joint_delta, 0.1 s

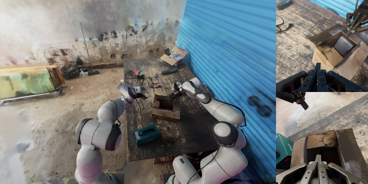R joints 113 -45 -110 -95 -2 113 -70, 650 -263 288, 4 65 -76, 92 -31 -22, 0. L joints -31 16 13 -106 -59 139 69, 662 -53 312, 27 -65 -71, -79 -57 22, 0. Camera -72 8 1149, 70 2 -72, 1 -100 -2

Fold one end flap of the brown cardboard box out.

R509479499522496486505501 L501496498494497504508500
